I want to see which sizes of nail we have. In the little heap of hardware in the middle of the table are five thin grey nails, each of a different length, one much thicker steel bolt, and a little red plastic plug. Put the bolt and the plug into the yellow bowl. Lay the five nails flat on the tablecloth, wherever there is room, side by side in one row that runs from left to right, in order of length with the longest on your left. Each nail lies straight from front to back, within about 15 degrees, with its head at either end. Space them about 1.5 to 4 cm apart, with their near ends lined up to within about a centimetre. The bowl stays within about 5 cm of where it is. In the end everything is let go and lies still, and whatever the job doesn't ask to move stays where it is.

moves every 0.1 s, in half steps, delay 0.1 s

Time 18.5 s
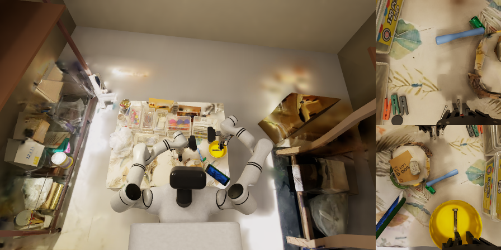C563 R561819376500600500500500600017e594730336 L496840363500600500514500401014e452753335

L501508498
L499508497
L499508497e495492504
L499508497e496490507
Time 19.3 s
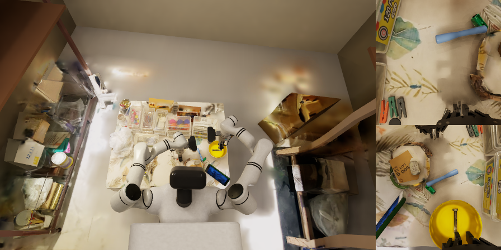C563 R561819376500600500500500600017e594730336 L496842362500600500514500401013e452752336

hold
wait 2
L500506500
L500508500
L500508500500498500495
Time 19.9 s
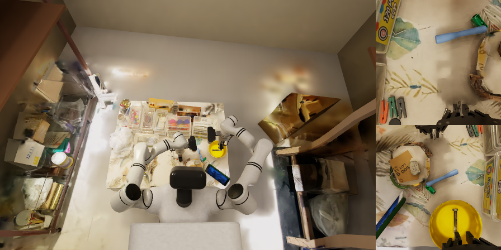C563 R561819376500600500500500600017e594730336 L496842363500600500514500401012e452752336

L499508497500498500494
L500508496500500500495
L500508493
L501506494e500492504
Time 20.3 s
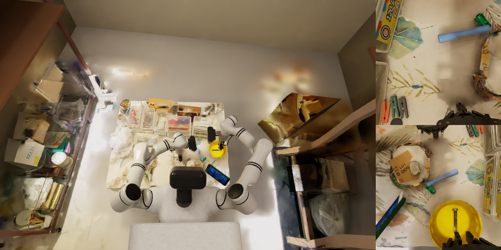C563 R561819376500600500500500600017e594730336 L496842363500600501514501401002e452752336

L500506493e500492504
L500506493
L501506491
L502496492
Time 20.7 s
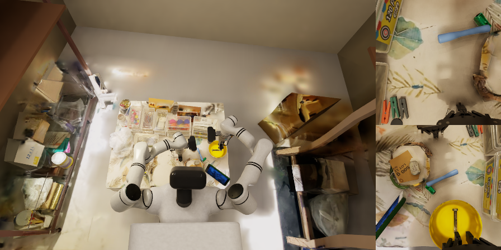C563 R561819376500600500500500600017e594730336 L496842364500600501514501401002e452751337

L501486494
L500470496
L499458502
L502458501
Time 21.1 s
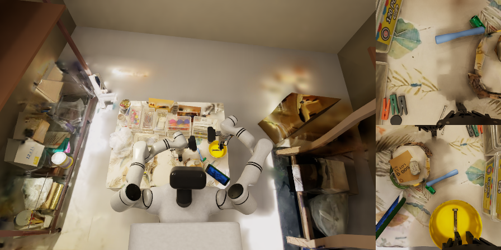C563 R561819376500600500500500600017e594730336 L496838362500600500514500401002e451749338

L501462503
L502478501
L500492500
hold
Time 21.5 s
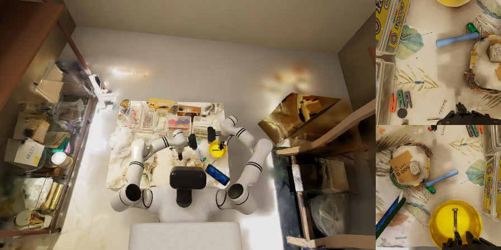C563 R561819376500600500500500600017e594730336 L496833362500600500514500401002e450747339

hold
hold
L497498498498488499500
L493498496498476499500
L482498491500468500500
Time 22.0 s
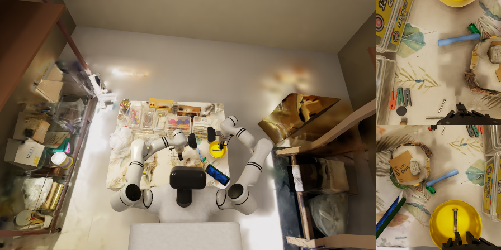C563 R561819376500600500500500600017e594730336 L496833362500600500523500403002e448748339

L474498489500464500500
L463500487500462500500
L460500485500462500500
L458502484499462502500
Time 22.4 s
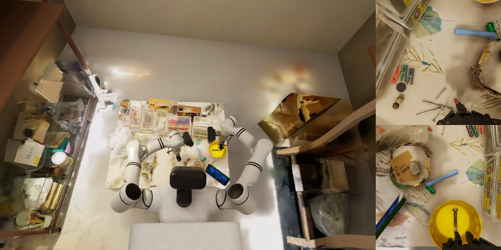C563 R561819376500600500500500600017e594730336 L490832359500600500549500413002e442750337

L460502485499462502500
L460502485500462500500
L458500484500462500500
L456500483500460500500
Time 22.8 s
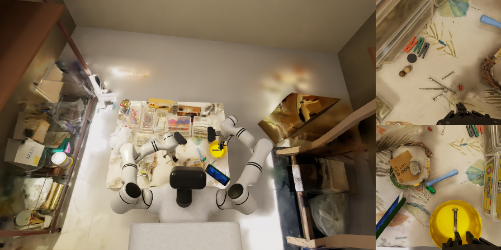C563 R561819376500600500500500600017e594730336 L482832356500600500572500431002e434753334

L459502483500460500500
L459502483500462500500
L458502484500462500500
L460502485499462502500
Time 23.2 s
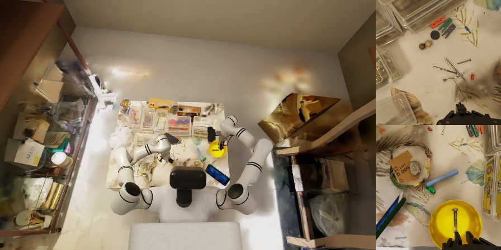C563 R561819376500600500500500600017e594730336 L474832352500600500589500455002e427757330

L461504484499462502500
L470516487500462500500e483528466
L476526490500464500500e490530466
L491520492498478499500
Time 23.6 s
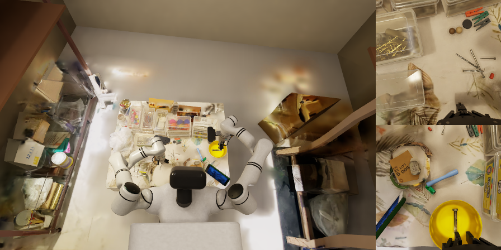C563 R561819376500600500500500600017e594730336 L467835350499600500598501482002e423760325

L499516497498492499500
L502518501501494498500
L501518498
L501516498
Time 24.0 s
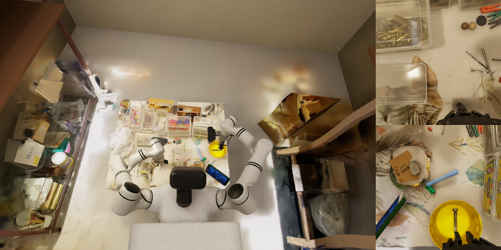C563 R561819376500600500500500600017e594730336 L466838349500600500599500487002e423762322

L503516499500498500500
L501510498
L503510499
L503514499
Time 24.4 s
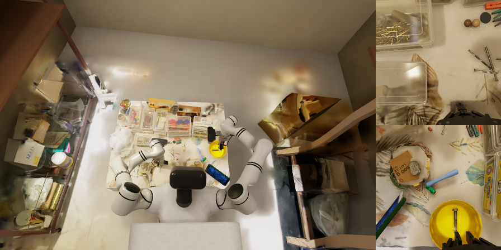C563 R561819376500600500500500600017e594730336 L466840349500600500599500488002e423763321

L503512499
L501504498
hold
hold
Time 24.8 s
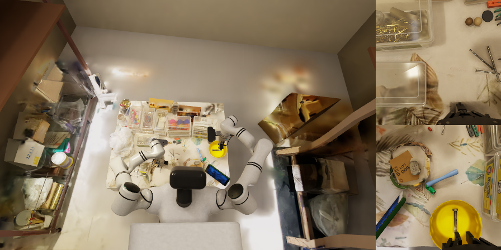C563 R561819376500600500500500600017e594730336 L466842349500600500599500488002e423764321

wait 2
L502500501500500500512
L502496501500500500512
L502474501500500500509
L502452501
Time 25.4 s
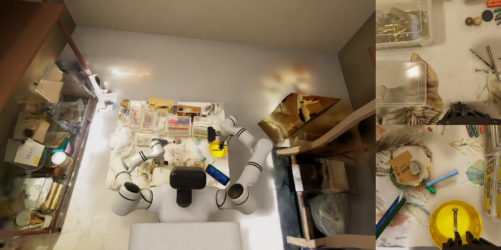C563 R561819376500600500500500600017e594730336 L467840349500600499599500488013e423763322

L502456508500490500500
L503470511500478500500
L511486521500470500500
L519496527500466500500
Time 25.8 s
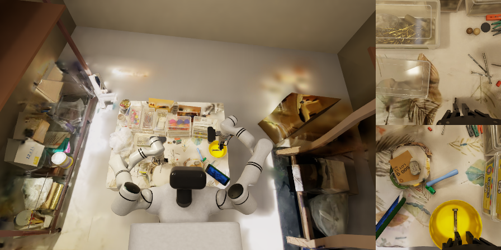C563 R561819376500600500500500600017e594730336 L467833351500600499600500502013e425761324

L525498536500466500500
L528498540500466500500
L530498543501466498500
L533498543501466498500
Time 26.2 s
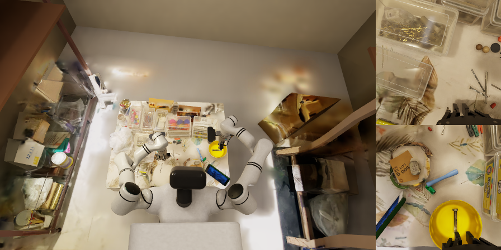C563 R561819376500600500500500600017e594730336 L472833359500600499596500529013e432761328

L529502541500468500500
L526502534500474500500
L521502527502480501500
L517504522503482499500
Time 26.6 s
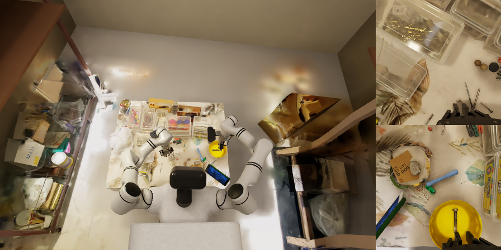C563 R561819376500600500500500600017e594730336 L476834366500600499588501548013e438759331

L515506518501484498500
L511506513500486500500
L512504512500488500500
L512504512500488500500
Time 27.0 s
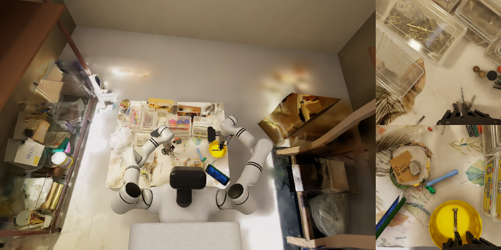C563 R561819376500600500500500600017e594730336 L478835369500600499582501557013e442758332

L511504513501482498500
L512504512501476498500
L506504506500486500500
L505500503e499492506
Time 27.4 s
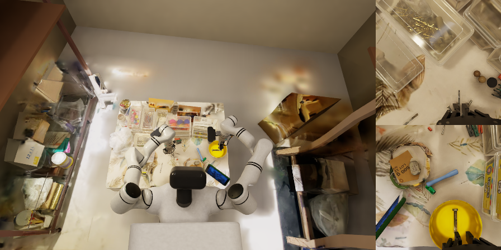C563 R561819376500600500500500600017e594730336 L479836371500600499574500568013e444757333

Le497492505
hold
hold
hold
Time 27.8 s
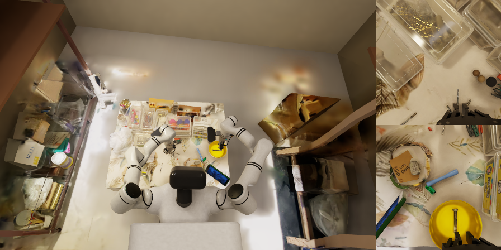C563 R561819376500600500500500600017e594730336 L480836371500600499574500567013e444757333

L499508506
L497516510
L495518509
L498516508
L500514504
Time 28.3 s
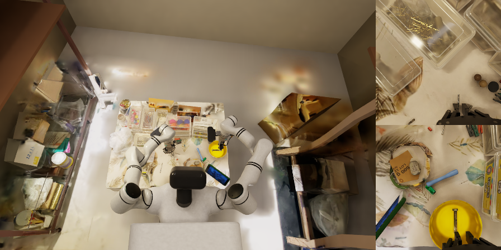C563 R561819376500600500500500600017e594730336 L478839373500600499574500568013e444757333

L502514501
L503514499
L501516498
L501512498500502500495e495494504
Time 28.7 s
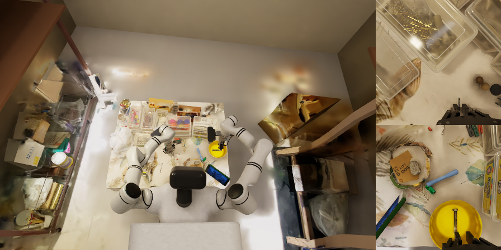C563 R561819376500600500500500600017e594730336 L478842373500600499574500567013e445757333

L501510498500502500495e494492506
L502508501501500498495
L505510491498502499495
L504506493
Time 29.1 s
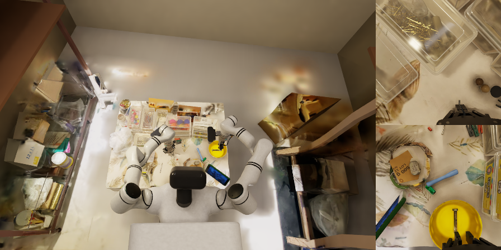C563 R561819376500600500500500600017e594730336 L478843374500600500574500567001e444756334

L503504495
L503504495
L505504496
L503494495
L503484495
L502468497e487482511
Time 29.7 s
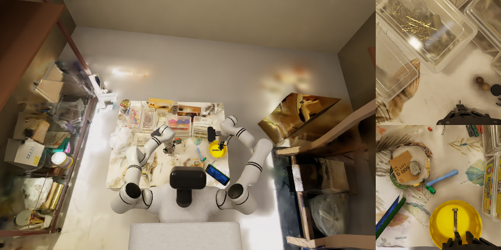C563 R561819376500600500500500600017e594730336 L479841373500600500575500567001e444756334

L497460501e485478514
L498458503
L497464501
L500478500
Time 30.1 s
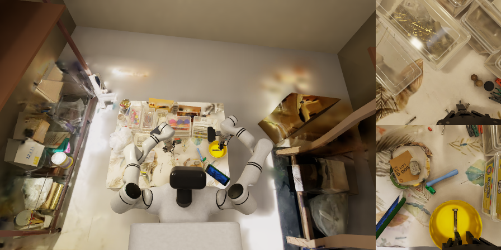C563 R561819376500600500500500600017e594730336 L478834373500600500574500567001e442753336

L500492500
hold
hold
L500500493500512500500
L498500487500522500500
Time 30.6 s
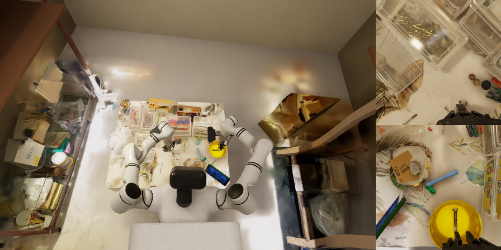C563 R561819376500600500500500600017e594730336 L479832373501600500577499564001e441753336

L491500472499530502500
L488500458499536502500
L485502447500538500500
L482504440500538500500
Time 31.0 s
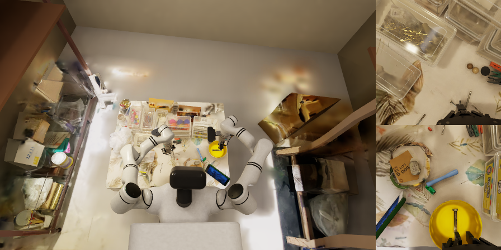C563 R561819376500600500500500600017e594730336 L478832365501600501591499542001e436755334

L481504438499538502500
L482504440499538502500
L484504441497538501500
L483506443497534501500
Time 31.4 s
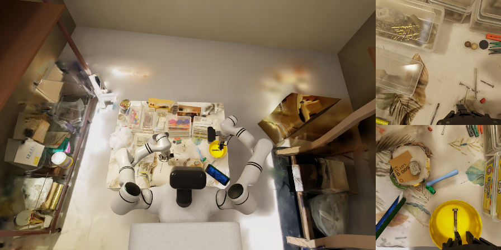C563 R561819376500600500500500600017e594730336 L475832353500600500599500514001e429757330

L487504467500520500500
L490514478500522500500
L492522479500528500500e491516483
L495520481500520500500e496516484
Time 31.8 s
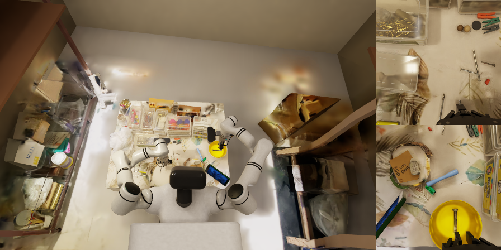C563 R561819376500600500500500600017e594730336 L473835347500600500600500495001e425759327

L500520488500510500500
L500520496
L499520497500504500500
L499518497
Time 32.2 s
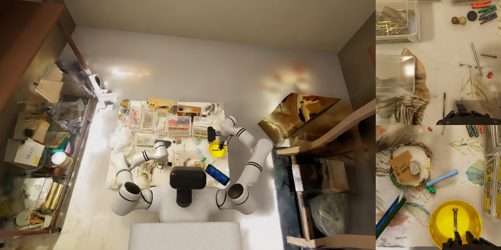C563 R561819376500600500500500600017e594730336 L472838346500600500599500489001e425761325

L502516497
L501510498
L501510498
L501514498
